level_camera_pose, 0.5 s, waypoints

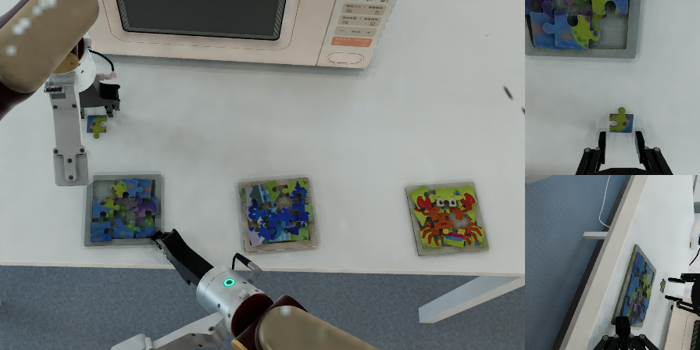R -82 878 237, -58 58 58, -36 -82 45, 0. L -188 871 434, 1 99 12, -100 2 -8, 37. Camera 892, 7 93 36, 100 -8 0
R479720309442558558464418545000 L453718358501599512400502492037

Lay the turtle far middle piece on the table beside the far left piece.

R479720309442558557463419545000 L452715358501599512400502492036
